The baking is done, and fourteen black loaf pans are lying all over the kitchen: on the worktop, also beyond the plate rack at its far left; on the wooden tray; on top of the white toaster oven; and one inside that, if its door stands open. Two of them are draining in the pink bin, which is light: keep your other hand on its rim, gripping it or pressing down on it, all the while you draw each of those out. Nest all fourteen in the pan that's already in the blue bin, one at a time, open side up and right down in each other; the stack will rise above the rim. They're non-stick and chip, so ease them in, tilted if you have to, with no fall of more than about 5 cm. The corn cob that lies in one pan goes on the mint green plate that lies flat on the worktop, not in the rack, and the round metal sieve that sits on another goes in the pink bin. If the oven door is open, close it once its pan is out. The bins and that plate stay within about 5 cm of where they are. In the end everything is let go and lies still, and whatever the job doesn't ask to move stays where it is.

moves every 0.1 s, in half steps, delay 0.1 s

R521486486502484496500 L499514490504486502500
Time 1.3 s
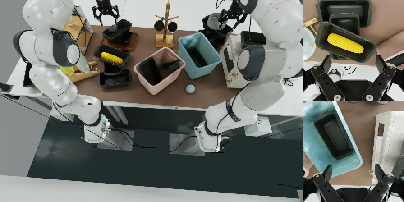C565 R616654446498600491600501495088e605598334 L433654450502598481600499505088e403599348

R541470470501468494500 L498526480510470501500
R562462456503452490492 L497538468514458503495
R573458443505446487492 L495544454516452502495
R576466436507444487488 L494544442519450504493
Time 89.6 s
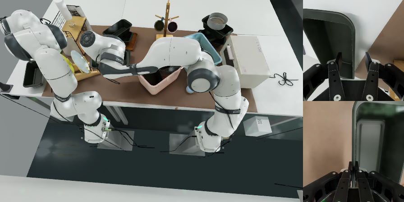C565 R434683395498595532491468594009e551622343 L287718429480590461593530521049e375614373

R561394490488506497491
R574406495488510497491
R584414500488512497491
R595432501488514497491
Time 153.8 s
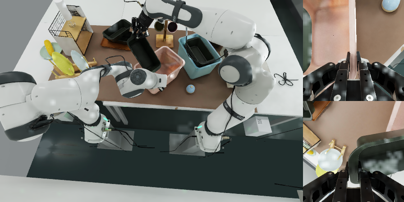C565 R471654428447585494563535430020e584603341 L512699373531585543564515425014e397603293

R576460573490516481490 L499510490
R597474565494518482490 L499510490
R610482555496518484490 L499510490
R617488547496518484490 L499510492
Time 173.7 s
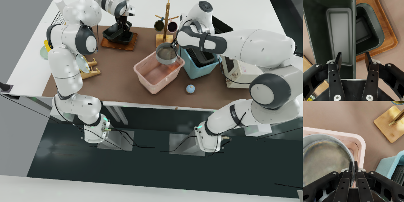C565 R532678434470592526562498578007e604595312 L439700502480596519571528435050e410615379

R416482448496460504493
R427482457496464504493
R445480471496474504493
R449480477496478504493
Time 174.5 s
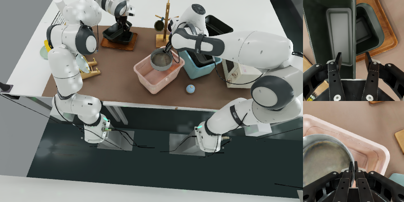C565 R520678424465592519542498591007e604595312 L439700502480596519571528435050e410615379

R452478487494482505493
R451478489494482505493
R451478491494484505493
R455478494494486505493
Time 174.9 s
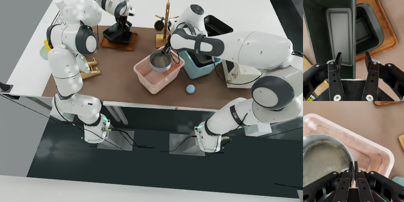C565 R517678422464592517537498593007e604595312 L439700502480596519571528435050e410615379

R460480498494490503493
R464480502494490503493
R466480501494492505493
R466480503494492505493
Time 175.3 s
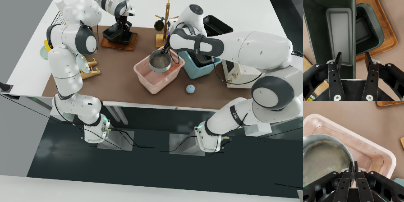C565 R516678421464592516535498594007e603595313 L439700502480596519571528435050e410615379

R466480503494492505493
R468480505496494502493
R477482508
R485486508
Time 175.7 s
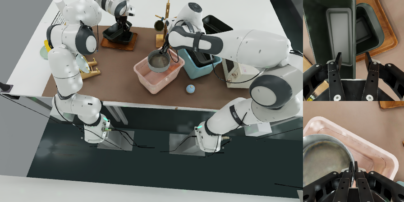C565 R513677421463592513533500595007e603595314 L439700502480596519571528435050e410615379

R494492505
hold
R504498498
R506500497
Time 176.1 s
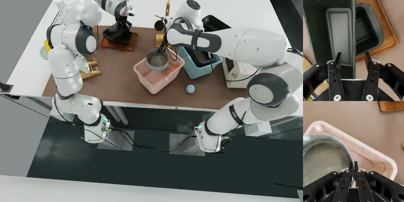C565 R511676422462592512532500595007e601595316 L439700502480596519571528435050e410615379

R506500495
R506500495
R506500497
R506500495
R506500495
R506500495
R506500495
R506500495
R506500497
R504500498
R504498498
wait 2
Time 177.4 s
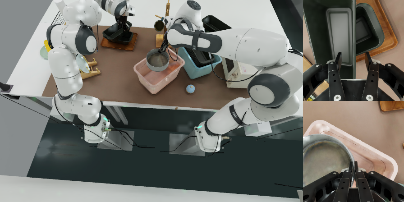C565 R512676421462592512532500595007e602595315 L439700502480596519571528435050e410615379

hold
hold
R500502504
R497530508496498498493
R495558515490496497493
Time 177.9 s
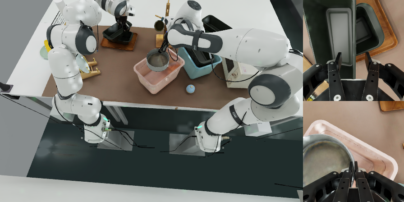C565 R512676421462592512532500595007e602595315 L439700502480596519571528435050e410615379

R492584517488496497493
R488600521488494497493
R486608521492496497493
R484608522
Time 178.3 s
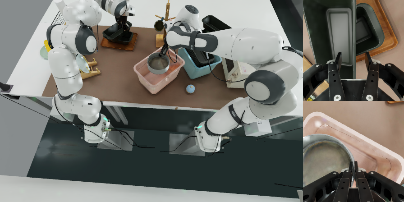C565 R513686421464593507531505595007e599595319 L439700502480596519571528435050e410615379

R484606518
R485604512
R485602510
R482600506
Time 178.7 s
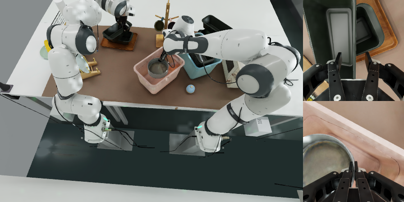C565 R513701423464593505531506595007e595596325 L439700502480596519571528435050e410615379

R480600506
R478600506
R478592506
R478586506
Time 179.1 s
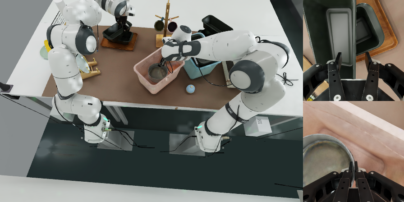C565 R514716423464593505531507595007e590598331 L439700502480596519571528435050e410616379

R480568506 L494524505
R480554506 L489550509
R480540506 L485570514
R480530504 L481580516
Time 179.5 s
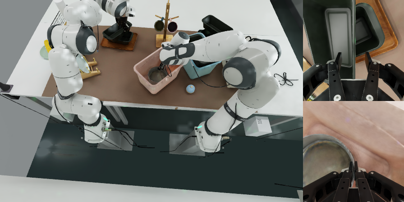C565 R514724423465593505531507595007e587600335 L438705503480596518571527435050e410617380

R480524504 L481560512502498500486
R480522504 L484536506502498502486
R480524504 L488512499502500504488
R482524504 L490498497
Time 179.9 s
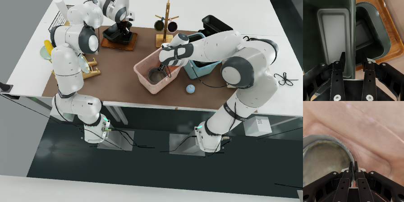C565 R513726423464593505531507595007e586600336 L437713505481597517571525435035e409620384

R482524504502496502515 L492494497504500504464
R482522504502496502515 L492494497504500504464
R482518504502498502515 L490496497504500504466
R482518506 L489496495502498504482
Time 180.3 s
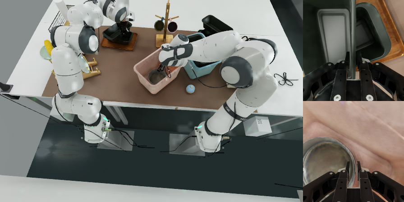C565 R513727423464593505531507595021e586600337 L437713505481596518571527435009e409620384

R486494503 L493500493502498502491
R490470503 L493502491500498502491
R494442503 L495474488500500502491
R496418502 L497448486
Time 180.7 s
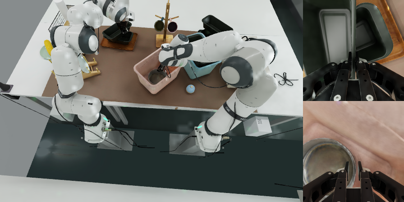C565 R513726423463593506531506595021e586600336 L437712505480596519571527435008e409619383

R500400498 L506424479500504502492
R506394497 L513406469498508502492
R510394499 L527406451498516502492
R510398501497500494500 L538412436496522500492
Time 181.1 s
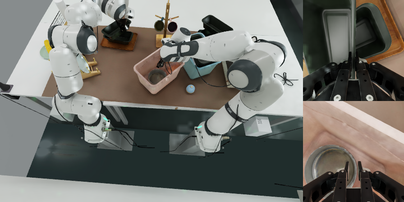C565 R511711423461592506529506595021e591598330 L437702504479595521569530434008e409616379

R512402503497500492500 L545424423496526500492
R513404505497502492500 L548434415496530500492
R519406510499504492500 L549438411496530500492
R526406516499504492500 L551440411496532498492
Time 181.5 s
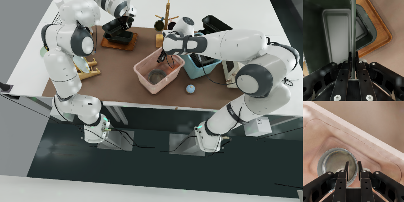C565 R511696423460592506529506596021e596596324 L443693494480595524560531426008e409609370

R547422528499508492500 L554440412498532498492
R566436540499510490500 L556440416498532498492
R581460550499512490500 L556440418500534496492
R590476553499514490500 L558440420500534496492
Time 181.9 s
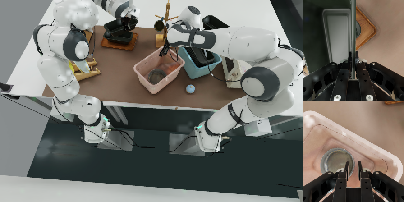C565 R517685427460592507531506595021e599595321 L450686483482595527548532418008e409603360

R592486555499514490505 L559438424500534496492
R592492555499512490505 L561436424500534496492
R590490553499512490506 L563436427502534496492
R590490555499510490500 L565436427502534496492
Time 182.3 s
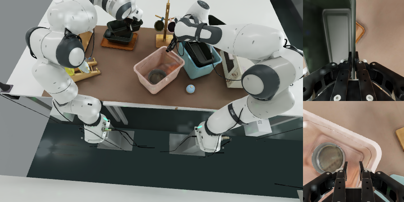C565 R530684435462592510539506592027e600595321 L458678473486595530535533412008e408600350

R590490555499510490500 L567438429502536496492
R590492557499508490500 L569440429502536496492
R590494559499508490500 L574446430502538496492
R590498561499508490500 L579452430502540496492
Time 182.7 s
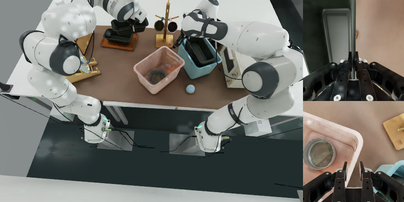C565 R540682441462592513545506589028e601595322 L466672464490594532523534409008e408598342

R591500563499508488505 L584464431502542496492
R589504566499508488505 L588474433502542496492
R589506566497508488506 L590482437502542496492
R589506568497508488500 L592486439502542496492
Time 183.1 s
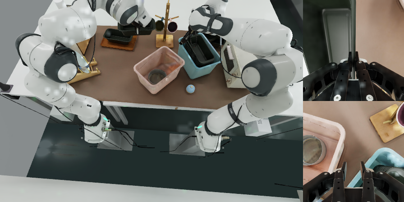C565 R552681449463592516550505587033e602595323 L476669455496594535505535407008e408597336

R591508567497510488500 L597486442502544496492
R591508567497510490500 L599486446502544496492
R591508565497510490500 L602486452502544496492
R591508565497508490500 L604486456502544496492
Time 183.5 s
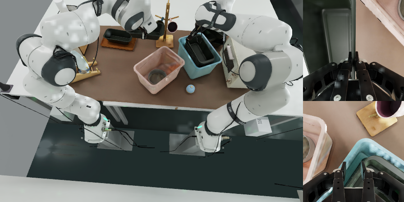C565 R566681458466592519556504583034e602596328 L491669446503593537484537408008e408597334

R589506566495508490500 L607486461501544494492
R587506566495508490500 L611488467499544494492
R587506568495510492506 L616492476499544494492
R585508568495510492506 L623494482497544494492
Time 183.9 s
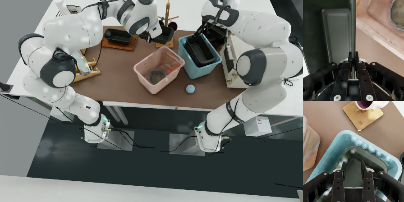C565 R579681465469593521561503579034e602597333 L502669440510592538467539414008e410597334

R585508568495510494507 L630494491497544492492
R585508568495508494500 L634490497497542492492
R583506568496508496500 L637488503497542492492
R581506568496510496500 L639488506497542492492
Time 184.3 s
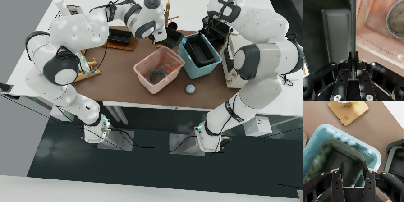C565 R590681472472593523565501576041e602599339 L514671437516592537453540421008e412598337

R581506568496510498500 L640486512497542494492
R581506568496510498500 L638486516497542494492
R581506568496510498500 L637486521499540494492
R581506570496510498500 L637486523499540494492
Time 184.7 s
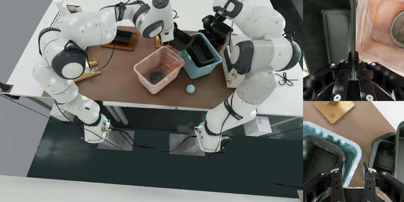C565 R602681480473593525570501572041e603602346 L530672436524591533439540431008e417600346

R581510570496510496505 L635486525499540494492
R580514573498510496505 L635486527499540494492
R574530573498508496506 L633486529499538494492
R566544574496508498500 L630488529497538494492
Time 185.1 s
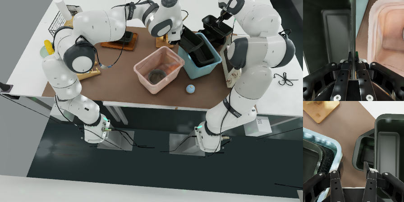C565 R614682488476593527574500567046e604606353 L546672437531591529429542444008e424605355

R544540556496504498500 L599486526498528496492
R526528540 L591486527496524496492
R510514523 L583486526498522496492
R503502514 L581484524498524496492
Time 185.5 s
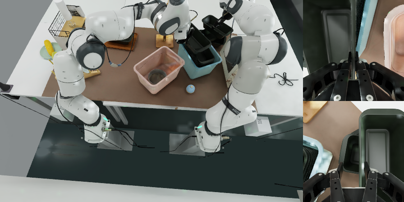C565 R620687495477594527576499565048e605611361 L559673439535590525421543455008e431613364

R503500508 L564484520498518496492
R505502508 L558486520496516496492
R507506507 L552486521496514496492
R505508506 L548484519498514496492
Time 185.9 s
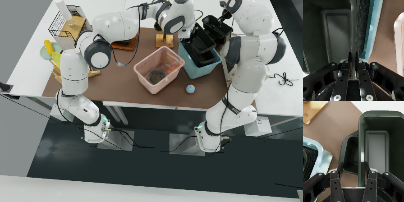C565 R620686496477594526576500565048e605612362 L565673439537590522419543461008e436617367

R502506504 L546484520498512496492
L542486518498512496492
L540488516496512496492
R500496496 L538488516496510496492
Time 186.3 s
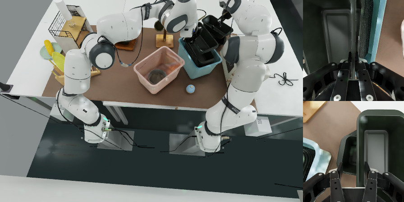C565 R621687497477594526576500565048e605613363 L570673440538590521417544465008e439621369

R500496496 L536488519496510496492
R500498496 L530488517496508496492
R500498496 L524488516498506496492
R500498496 L518488516498506496492
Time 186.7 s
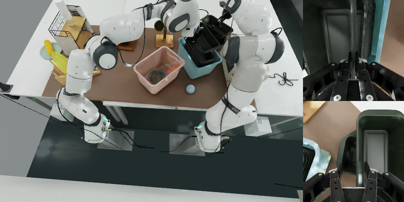C565 R621687497477594526576500565048e605613363 L573673441539590519416543467008e442624371

R500498496 L514486515498504496492
R500498496 L513484513498504496492
R498498496 L513484513496504496492
R498498496 L514484515498504496492
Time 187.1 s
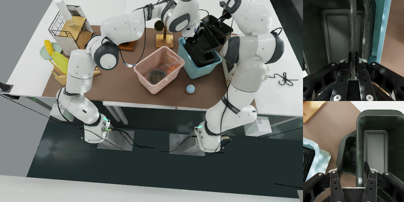C565 R621687497477594526576500565048e605613363 L573674440539590518415543468008e443626371

R498498496 L512478517497502494492
R498498496 L510474517499500494492
R498498496 L503474512
L500480504
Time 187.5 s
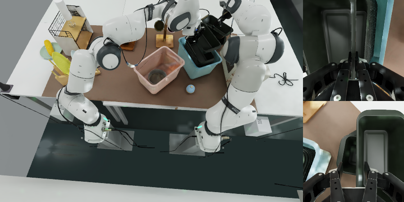C565 R621687497477594526576500565048e605613363 L575674442540590517416544468008e444628373

L498488498
L498496496
R500504498 L498502496
R500504498 L496502496
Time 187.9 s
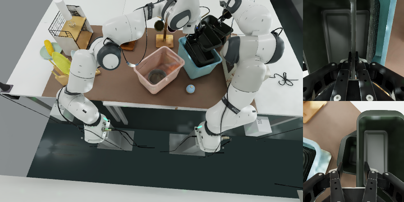C565 R621687497477594526576500565048e605613363 L575672443541589517416545468008e444629373

R500504498 L496502496
L496502496
L496502496
L496502496
L496502496
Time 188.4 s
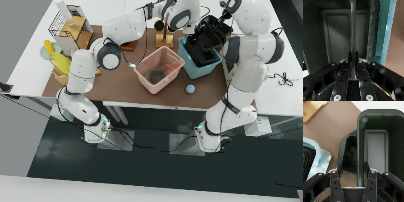C565 R621687496477594525576501565048e605613363 L575672443541589517416545468008e444629373

L496502496
L496500496
L496498498
L496496498
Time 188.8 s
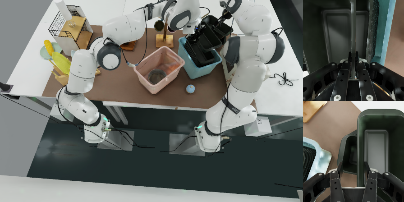C565 R621687496477594525576501565048e605613363 L575672442541590517416544468008e444628373

L498496500
L498496502
hold
hold
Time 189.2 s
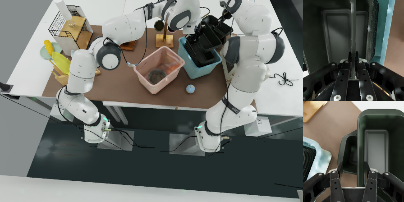C565 R621687496477594525576501565048e605613363 L575672442541590517416544469008e444628372

hold
hold
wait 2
L508528495
L513554493498500502492
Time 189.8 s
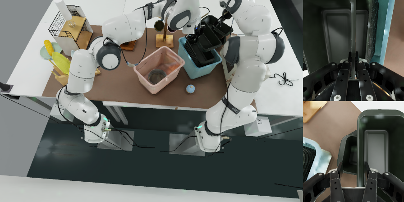C565 R621687496477594526576500565048e605613363 L574672443541590517416544469008e444628373

L517574492496500504492
L518582494497498506492
L522572498
L522562502498498502492
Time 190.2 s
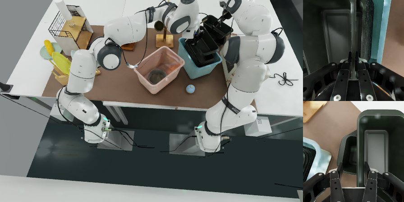C565 R621687496477594526576500565048e605613363 L574681441538591516414541468008e444629373

L520546504
L519536506
L517528508500500500492
L517524506
